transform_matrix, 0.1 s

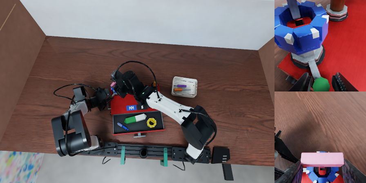R 329 181 179, 42 69 -59, 86 -51 1, 45. L 288 220 81, 52 -69 -51, -80 -60 0, 20. Camera -15 52 931, 38 1 -92, 7 -100 1
right matrix: 0.291 0.861 0.418 0.329 0.511 -0.509 0.692 0.181 0.809 0.013 -0.588 0.179; gripper: 0.045
left matrix: 0.310 -0.797 0.519 0.288 -0.403 -0.604 -0.688 0.220 0.861 0.004 -0.508 0.081; gripper: 0.020

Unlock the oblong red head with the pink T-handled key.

right matrix: 0.292 0.865 0.408 0.331 0.534 -0.502 0.680 0.181 0.793 0.019 -0.609 0.166; gripper: 0.000
left matrix: 0.310 -0.797 0.519 0.288 -0.403 -0.604 -0.687 0.220 0.861 0.004 -0.508 0.081
